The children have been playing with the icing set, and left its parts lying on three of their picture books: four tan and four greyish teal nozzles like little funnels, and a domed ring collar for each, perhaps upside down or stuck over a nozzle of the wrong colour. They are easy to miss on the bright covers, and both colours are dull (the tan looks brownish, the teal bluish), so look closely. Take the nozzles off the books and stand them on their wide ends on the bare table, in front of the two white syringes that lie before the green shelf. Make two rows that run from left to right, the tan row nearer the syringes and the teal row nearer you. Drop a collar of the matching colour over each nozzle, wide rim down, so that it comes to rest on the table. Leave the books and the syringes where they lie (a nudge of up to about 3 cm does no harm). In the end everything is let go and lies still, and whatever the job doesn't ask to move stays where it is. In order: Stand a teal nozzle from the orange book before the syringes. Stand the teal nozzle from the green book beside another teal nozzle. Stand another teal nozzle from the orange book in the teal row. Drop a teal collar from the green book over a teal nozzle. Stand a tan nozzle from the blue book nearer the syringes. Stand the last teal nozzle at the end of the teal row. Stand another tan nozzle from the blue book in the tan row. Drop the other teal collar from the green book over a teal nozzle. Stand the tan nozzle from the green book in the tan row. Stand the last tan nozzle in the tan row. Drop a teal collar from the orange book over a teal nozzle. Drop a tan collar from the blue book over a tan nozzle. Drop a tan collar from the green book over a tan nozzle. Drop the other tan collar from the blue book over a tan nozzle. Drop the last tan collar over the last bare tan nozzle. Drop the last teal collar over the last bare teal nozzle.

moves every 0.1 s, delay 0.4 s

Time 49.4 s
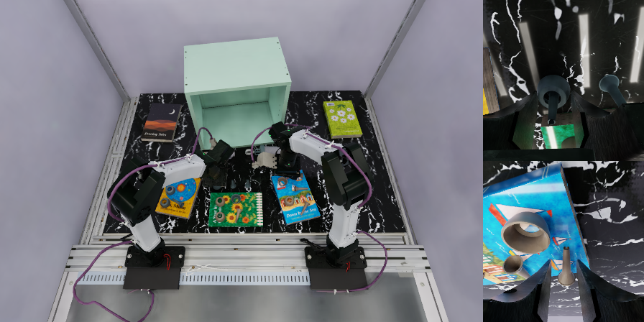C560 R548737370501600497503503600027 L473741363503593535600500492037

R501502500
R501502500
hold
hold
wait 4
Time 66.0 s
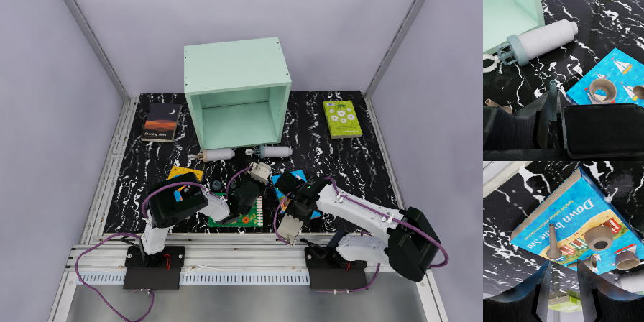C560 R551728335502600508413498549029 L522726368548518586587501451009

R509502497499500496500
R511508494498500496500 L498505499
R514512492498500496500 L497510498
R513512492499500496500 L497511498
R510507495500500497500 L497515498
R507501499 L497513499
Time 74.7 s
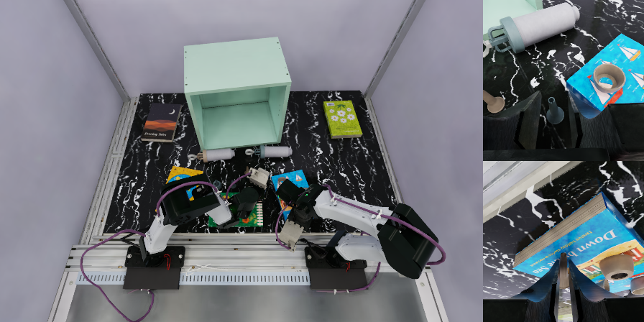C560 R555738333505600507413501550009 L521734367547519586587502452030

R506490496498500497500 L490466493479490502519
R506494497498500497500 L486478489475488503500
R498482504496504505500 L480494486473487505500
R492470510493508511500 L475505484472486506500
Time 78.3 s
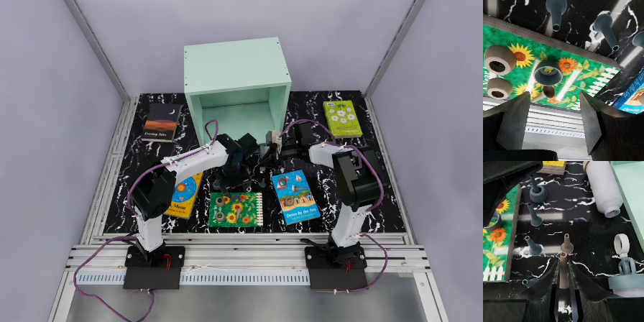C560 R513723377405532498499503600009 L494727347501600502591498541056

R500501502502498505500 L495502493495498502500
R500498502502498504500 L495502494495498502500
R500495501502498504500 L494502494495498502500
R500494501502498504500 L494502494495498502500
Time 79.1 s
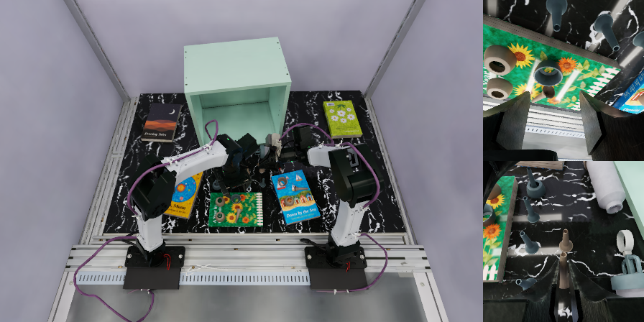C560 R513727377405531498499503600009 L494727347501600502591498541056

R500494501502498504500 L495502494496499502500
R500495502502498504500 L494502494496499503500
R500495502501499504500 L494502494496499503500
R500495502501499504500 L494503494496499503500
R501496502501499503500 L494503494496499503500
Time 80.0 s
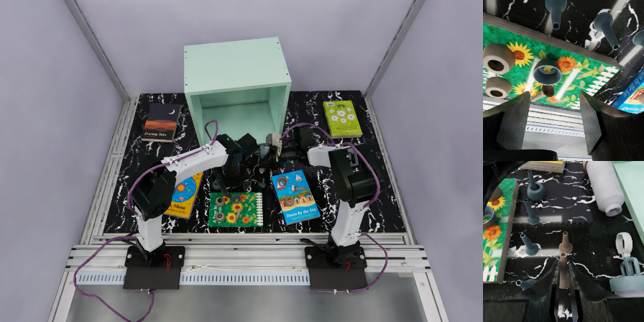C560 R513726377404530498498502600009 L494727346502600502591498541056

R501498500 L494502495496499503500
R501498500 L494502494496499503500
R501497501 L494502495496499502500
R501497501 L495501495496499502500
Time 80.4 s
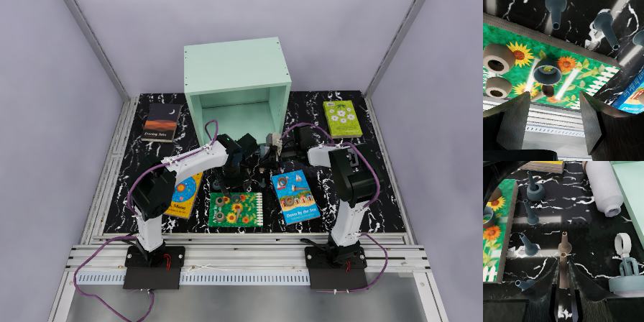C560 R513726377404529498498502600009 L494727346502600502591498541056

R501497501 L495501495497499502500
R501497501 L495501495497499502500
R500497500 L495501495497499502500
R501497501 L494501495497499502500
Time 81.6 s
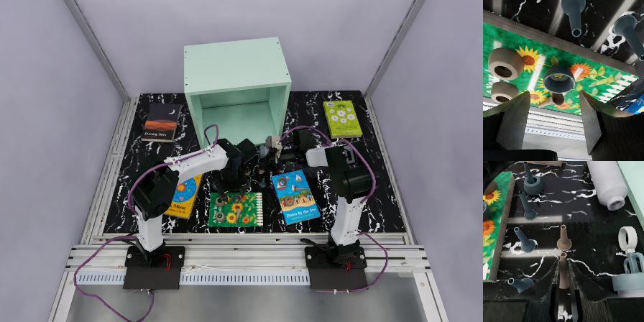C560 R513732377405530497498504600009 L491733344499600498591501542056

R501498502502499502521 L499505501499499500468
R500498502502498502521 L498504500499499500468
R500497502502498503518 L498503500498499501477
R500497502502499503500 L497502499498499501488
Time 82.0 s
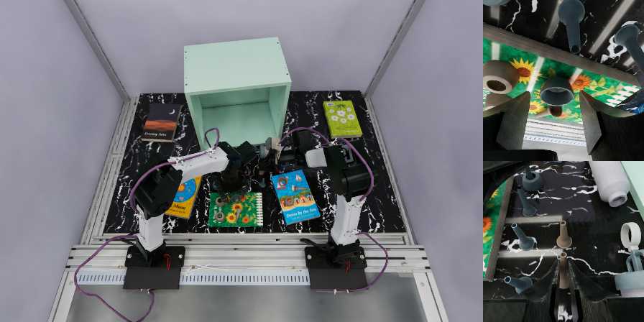C560 R513732377404529498499503600009 L492736344500600499591500542056

R500497502501499502500 L497503499498499501488
R500497502501499502500 L497503499498499501488
R501498501 L497502499
R501487501 L497496499
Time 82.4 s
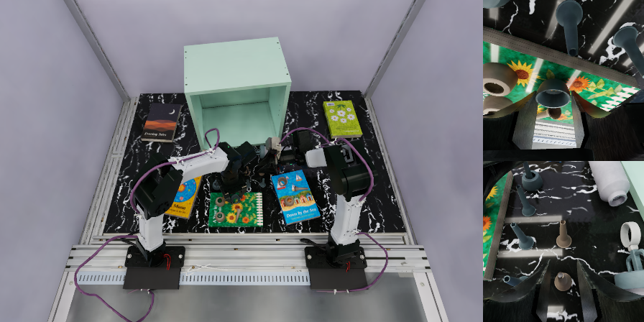C560 R513733377404529498498503600029 L492736345500600499591500542037

R501478501 L497490499
R501461502 L497477499
R500443503503499503500 L498463500
R500442505497501505529 L500454503505504497490
R500451504489503507529 L501451504511509493490
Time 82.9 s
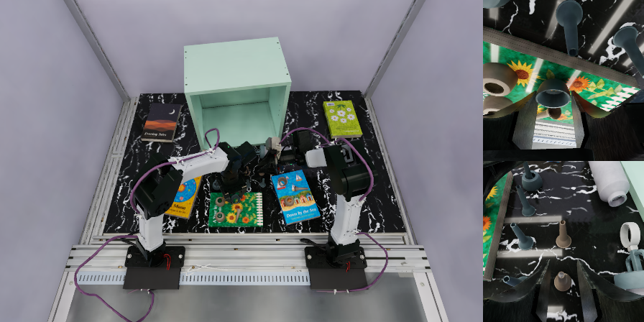C560 R513733377405530497498504600029 L492736345500600499591500542037

R502467498479504508520 L500456504516514491490
R503476494473505509500 L499462506519517490490
R503475493473506509500 L499477506520519491490
R502474493473506510500 L502488507521520492490
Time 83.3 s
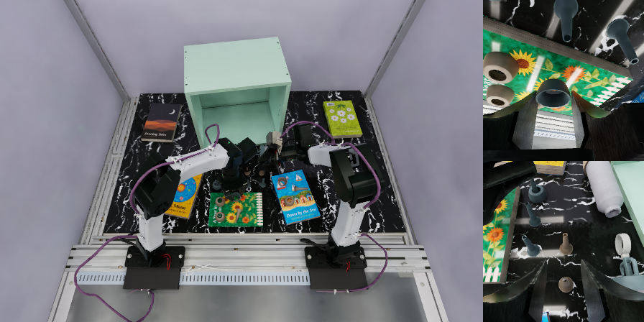C560 R513721377404528498499506600056 L493729345502600501591498541037

R503474491473506510500 L506493510522521491490
R503471492474506510500 L510491513524521489490
R503468493476506510500 L512486516526521487490
R503466494477506511500 L514483517527521486490
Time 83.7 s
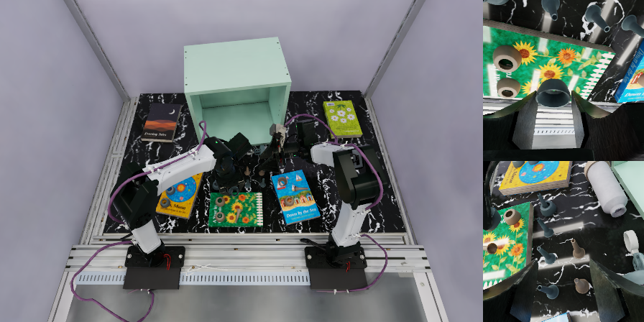C560 R514719375403523498506534594057 L491721346511598515595485527037

R503466494478506511500 L516479518527521486490
R503466494478506510500 L516476518527520486490
R504466495478506510500 L517474518527520486490
R504466495479506510500 L517473517527521485490
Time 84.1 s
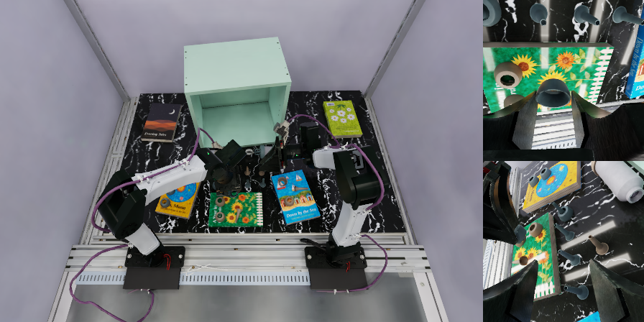C560 R515716372401516500510562578057 L491722347523593528596474506037

R505467495479506510500 L517471516527521485490
R505467495479507509500 L518470515527521484490
R504468495478507509500 L518469516527521484490
R504469495478508508500 L518468516527521484490
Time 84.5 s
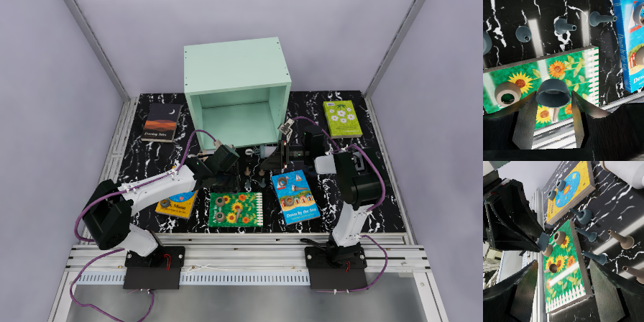C560 R515712369401510504510582557057 L492720349537584540593466484037

R505470497479509508500 L517466517527521484490
R505471498479510508500 L517465516527521483490
R505473501479510508500 L517463515527522483490
R504475502478510508500 L517462514528522483490
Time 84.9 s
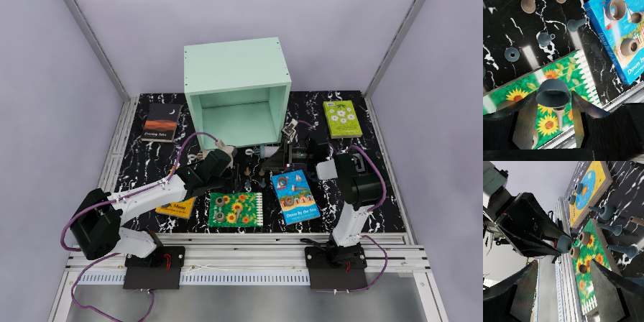C560 R516707366400505507507595531057 L495718350553571546584463461037

R495478503486508506500 L517462513529522483490
R488481503494507505500 L517461511529522483490
R487483504501505503500 L515464509524518485490
R486486502504504502500 L515462508524518485490
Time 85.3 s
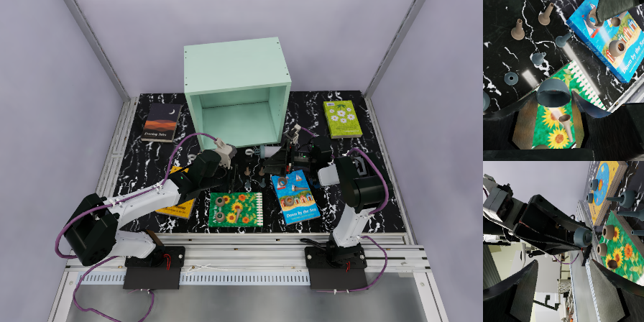C560 R517703363401503511503600504057 L496715354567557547573463442037

R488487502506504502500 L514463508525518484490
R492488503506504502500 L513465507526520484490
R495488503507503502500 L511469507526520485490
R498488503507503501500 L511472505523517488490
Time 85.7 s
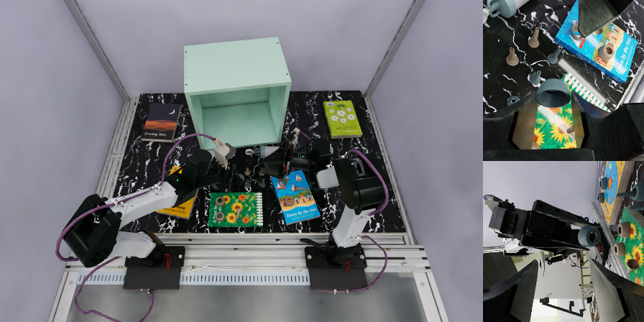C560 R514702363401502515501600493057 L498711356579542545559467426037

R498489503507503501500 L511472503522517488490
R499489503507503501500 L510472501522517488490
R499489502507502501500 L508474502521515489490
R499489502507502501500 L506477501523516488490
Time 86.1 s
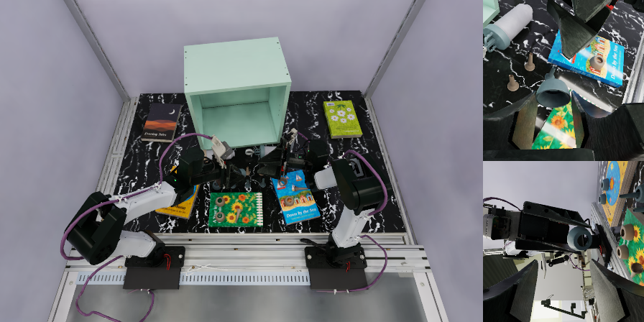C560 R512701363401502516501600493057 L500707358588527538545475414037

R499489502507502501500 L506477500525518487490
R499489502507502501500 L505479499522515489490
R499489502507502501500 L503480498517511492490
R499489502507502501500 L503479495514507494490
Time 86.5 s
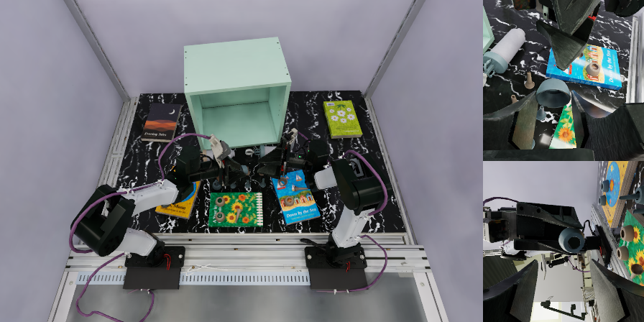C560 R512701363401502516501600493057 L501703360594515530533483407037

R499490501506502501500 L502481497511505495490
R499493501505501501500 L501485498509503496490
R499496501504500501500 L500487499508503497490
L500489499507502497490
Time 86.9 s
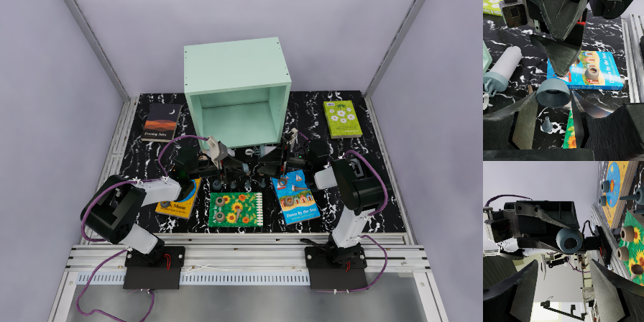C560 R512700364401502517501600494057 L502702360597506522522491403037

L500489499507502498490
L500489500507501498490
L500490500506501498490
L500490500506501498490
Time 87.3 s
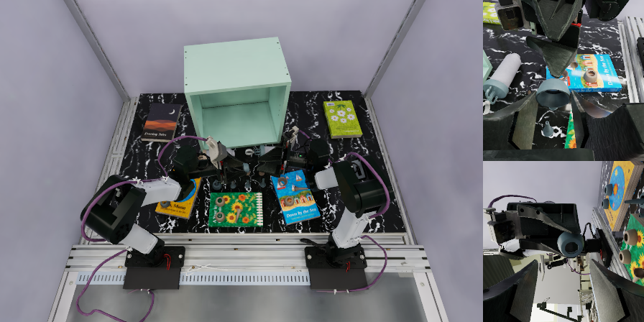C560 R512699364402501518500600497057 L503701359598505520520493402037

L500490500506501498490
R499502501 L500490500506501498490
R499502501 L500490500506501498490
R499503501 L499490500506501498490
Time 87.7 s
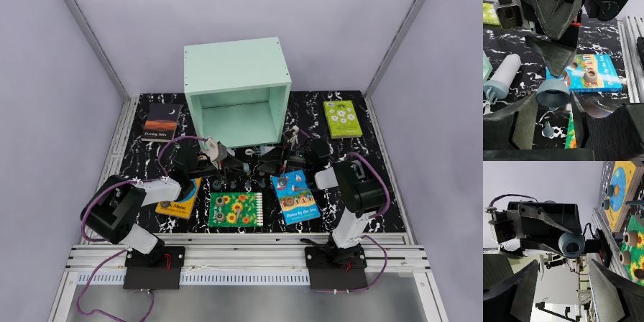C560 R512698364402500518500600499057 L503701359598505520520494402037

R500503501 L499490500506501498490
R500503501 L500490500505501498490
R500503501 L500490500505501498490
R500503501 L500490500505501498490
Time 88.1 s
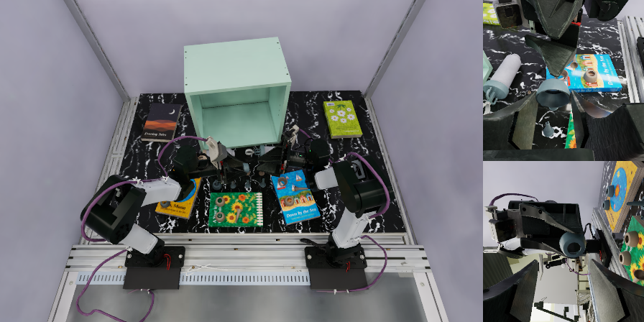C560 R512698364402499518499600500057 L503701360598505520520494402037

R500503501 L500490499505501498490
R500503501 L500490499505501498490
R500503501 L500490500505501498490
R500503501 L500490500505501498490
R500503501 L500490500505501498490
L500490499505501498490
L500490499505501498490
L500490499505501498490
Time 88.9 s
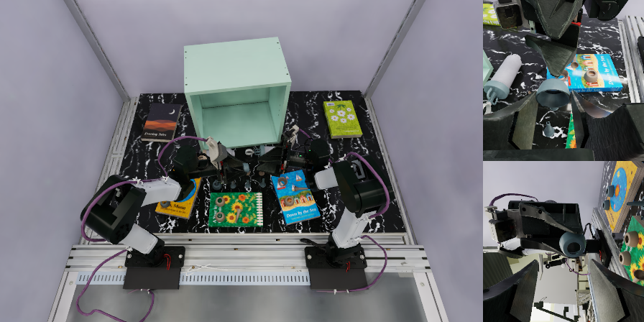C560 R512698364402500518499600499057 L503701360598505520520495402037

L500491499504501498490
R497505500 L500491499504501498490
R493509500 L500491499504501498490
R486509499 L500491499504501498490
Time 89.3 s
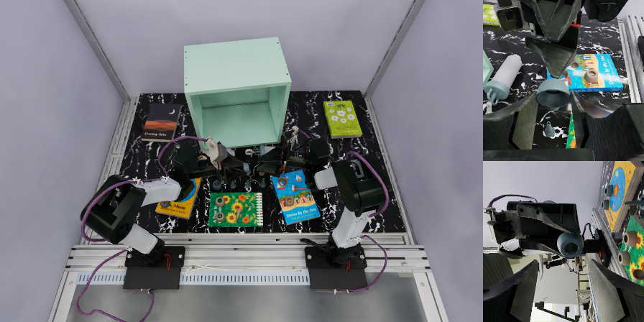C560 R512699364402500518500600499057 L503700360598504520520495402037

R483504498 L500491499504501498490
R485498499 L500492500503501498490
R487496501503502500500 L499493500503501498490
R490496503502503500500 L499496500
R490496504502503500500 L499498501
R490496503502502501500
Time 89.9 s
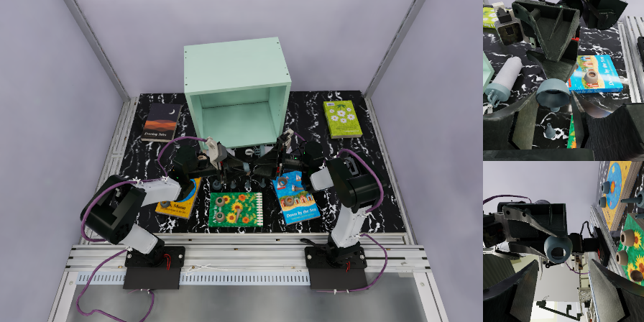C560 R507702362401501515500600496057 L503699359598503519519497402037

R490496503
R489496502
R489496502
R492497502
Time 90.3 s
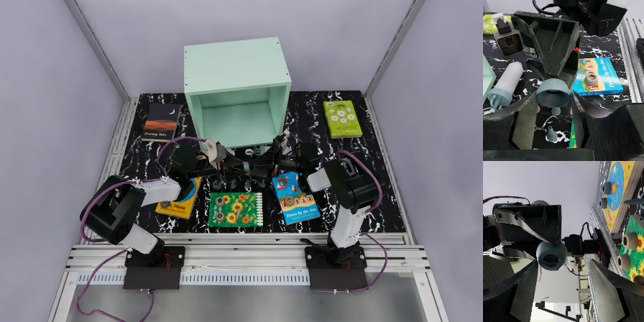C560 R505702362401501517501600497057 L503698359598502519519499402037

R495498503
R497499504
R498499504
R498499504
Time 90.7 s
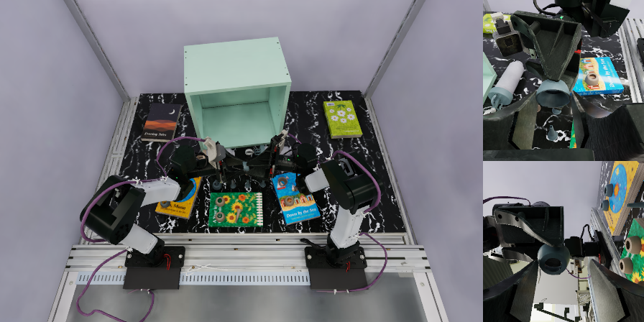C560 R502702361401500517500600498057 L503698360598502519519499402037

R498499503
R498499503
R498499503
R498499503
R498499504
R498499503
R498499503
R499499502
R499499502
R499499502
R499499502
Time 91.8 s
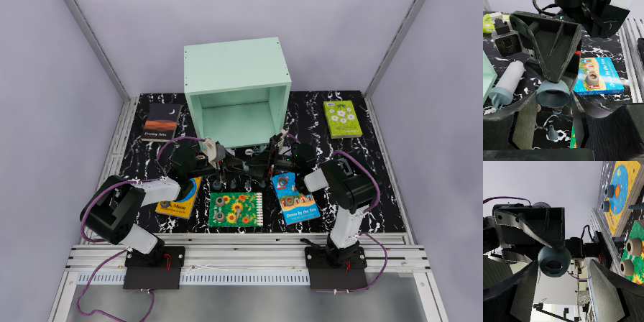C560 R502701361401500517500600499057 L502698360598502519519499402037

R499499502
R499499502
hold
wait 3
R500495501
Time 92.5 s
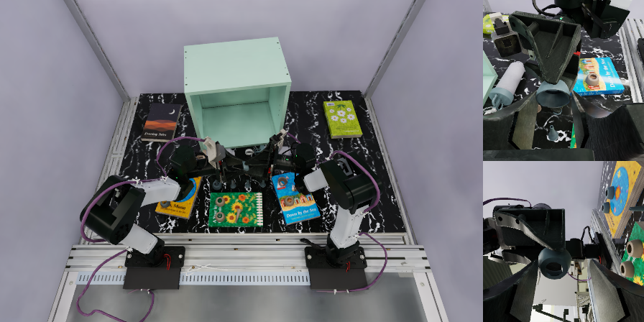C560 R501701362402500518500600499057 L502698360598501519519499402037

R499490501
R499490500
R500490499
R500490498
R500490497
R500490498
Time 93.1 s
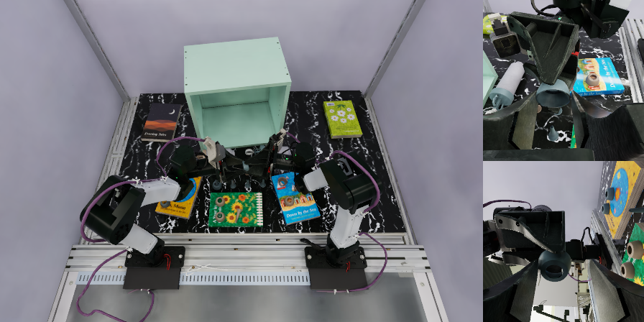C560 R501701363402501518500600498057 L502698360598501519519499402037

R500490497
R501490497
R501490497
R501490497
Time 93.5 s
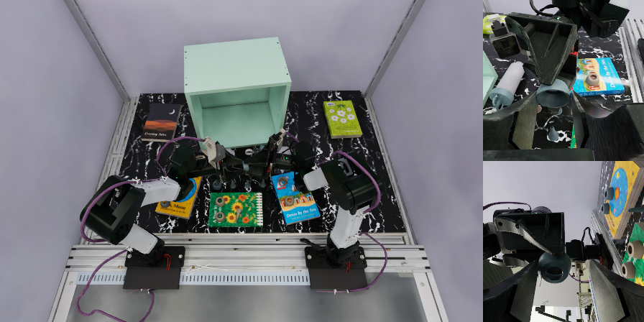C560 R501701363402501518501600497057 L502698360598501519519499402037

R501490497
R501490497
R500491498
R500494498
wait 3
R500500499500500500466
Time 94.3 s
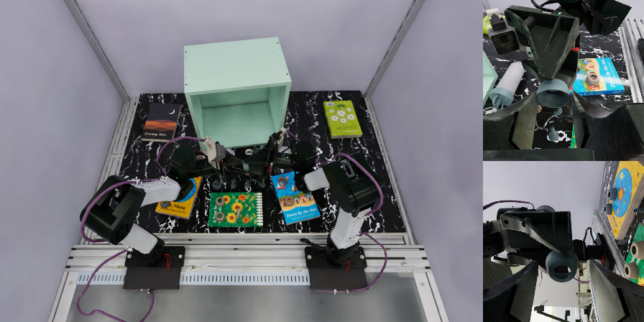C560 R501699362402500518500600499057 L502698360598501519519499402037

R500500499500500500466
R500500499500500500476
R500500499500500500487
R500500499500500500487
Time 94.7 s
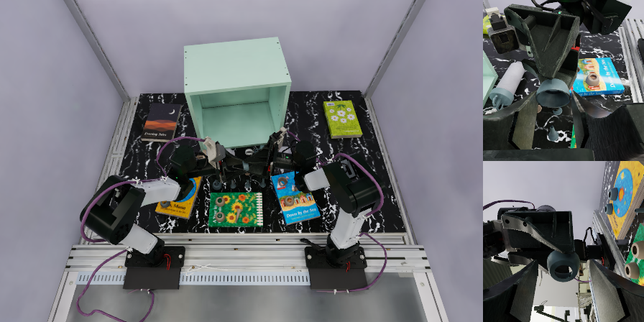C560 R501699362402500518500600499048 L502698360598501519519499402037

R500500499500500500487
L500501500499500501520
L500501500499500501520
L500500500500500500517
hold
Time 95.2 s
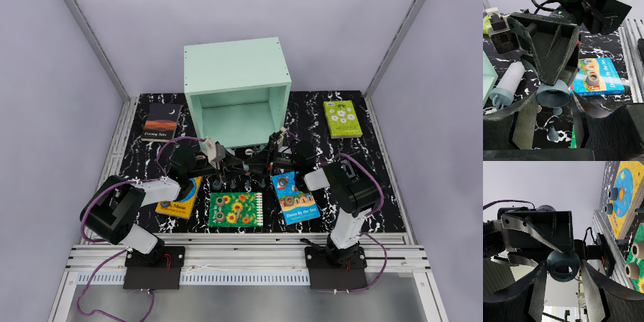C560 R501699362402500518500600499037 L502698360598501519519499402037

R501502500
R501502500
R501502500
R505502501 L494498499
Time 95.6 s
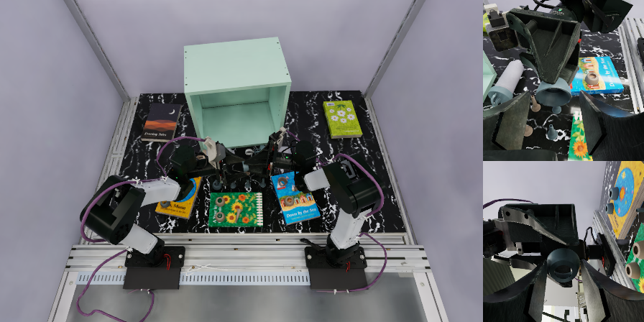C560 R501698362402500518500600499037 L502698360598502519519498402056

R509502502 L489498498
R517502503 L476498495
R524502503 L464499491
R523504502501500491490 L470501486505506505475
R516507498502499483490 L484503483509512510475
R510511494502498476490 L497508479512517515481
R508516497503498473490 L501512478513519517500
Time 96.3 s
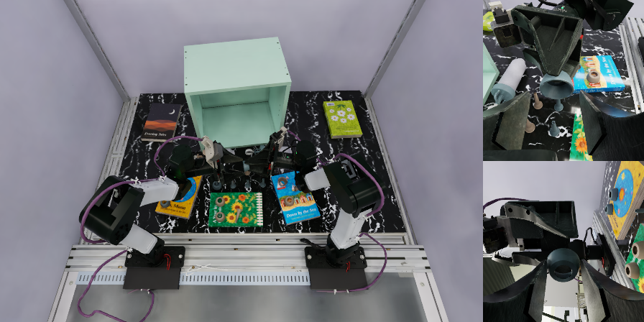C560 R503698364402500519500600499037 L497698361598502521521498402056

R509526499500499470490 L501514477514519518500
R511535498497500468490 L500517474514520519500
R512536496497501467490 L500518472514521520500
R512532494499500467490 L499519470514521520500
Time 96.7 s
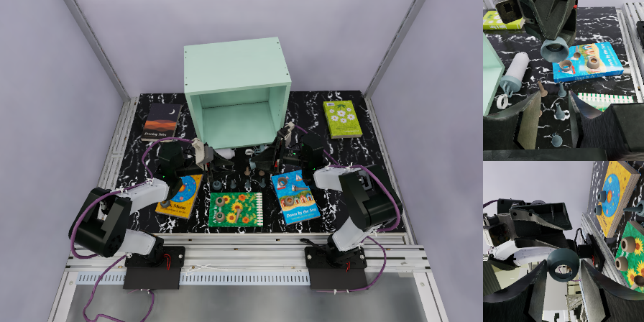C560 R507695364403513520514599507037 L492698358599509513512510401031

R512527494500500467490 L498519469514522520500
R513524495501500468490 L497521469513521520500
R515522497502500468490 L495522471513520521500
R516521497502500468490 L494524472512519521500
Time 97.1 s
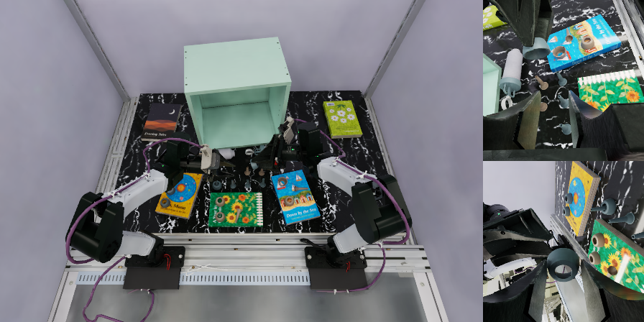C560 R509702365412542523545589507037 L494700354596527498490529405031

R516520498502501468490 L493524472512519521500
R516519499502501468490 L493522474512519521500
R516521499502501468490 L493520475513519521500
R517523500501502468490 L493518477513519521500
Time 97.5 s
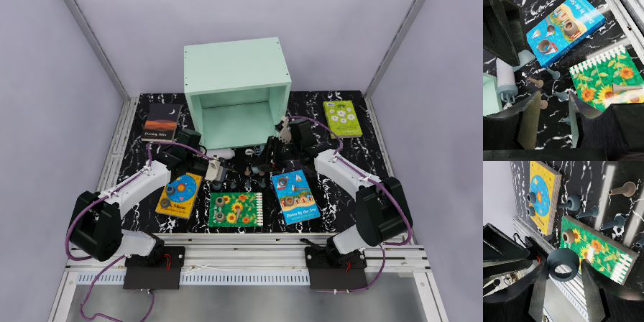C560 R511706364426562525566575510037 L494702349590542488470539413031

R517525501500502468490 L492518477514519522500
R518525502500503467490 L491517478514518522500
R518523502501503467490 L491517479514518522500
R519521502501503467490 L490516480513518522500
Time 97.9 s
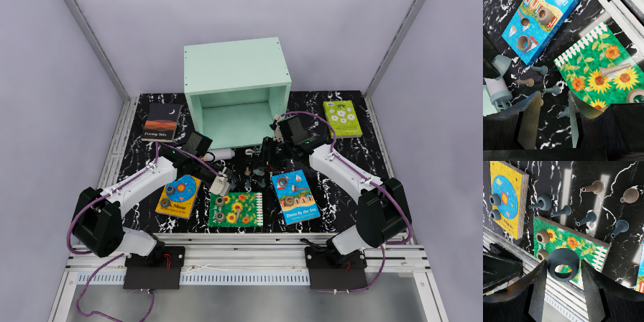C560 R514707363445578529583554514037 L494706344578560481449544426031

R519519502502503467490 L490516481514517521500
R518517503502503467490 L489515482514517521500
R514526505501503474490 L489515482514517522500
R510535507500503482490 L489513483514517522500
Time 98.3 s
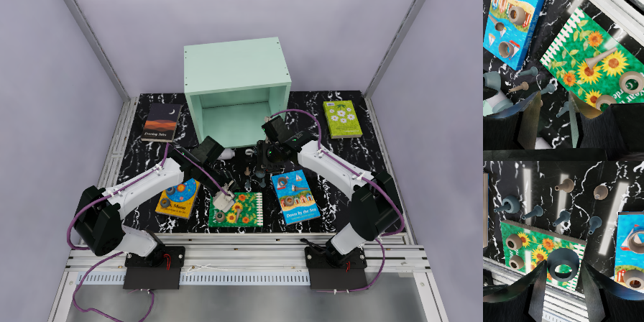C560 R515712363468589532595528515037 L495710339563575480430543443031

R509537508499503489490 L489513485515517522500
R506536508498503493490 L488513485515517522500
R504528505498502496490 L487513486515517522500
R503522505499502497490 L488511487516517522500
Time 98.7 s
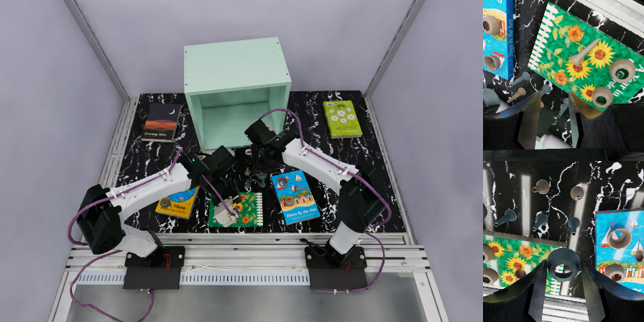C560 R517716364489593535599505516037 L495713334545587483415537462031

R504517503499502497490 L488510487516517522500
R504515502499502497490 L487509487516517522500
R505515502498502496490 L487508491516517523500
R506515501498502496490 L486506494517517523500
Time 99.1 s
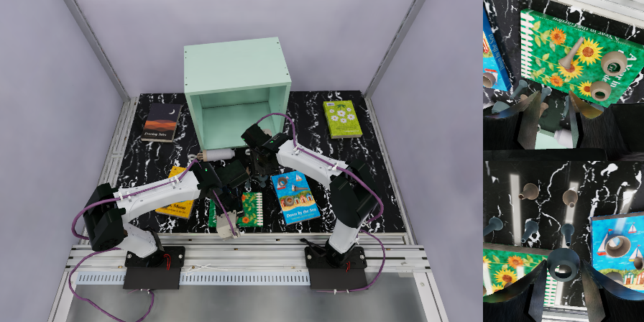C560 R517721365492593535599502515037 L495716330528596491405526482031

R506515501498502496490 L488510499513512518500
R506515501498502496490 L489513501508508513500
R506515500497502496490 L490514502504504509500
R505515500497502497490 L490515501502503508500
